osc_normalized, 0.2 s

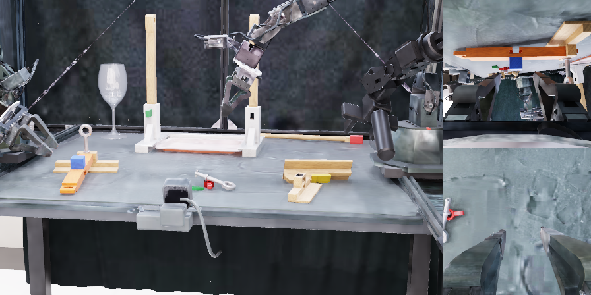R -36 -54 137, -2 49 -87, 99 11 4, 34. L -163 283 70, 18 -85 -50, 98 14 12, 47. Camera -1398 -212 321, 97 12 -19, 12 -99 1

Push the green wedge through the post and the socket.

[-0.134, 0.060, -0.054, -0.116, -0.004, 0.018, -0.31, 0.000, 0.000, 0.000, 0.000, 0.000, 0.000, -0.84]
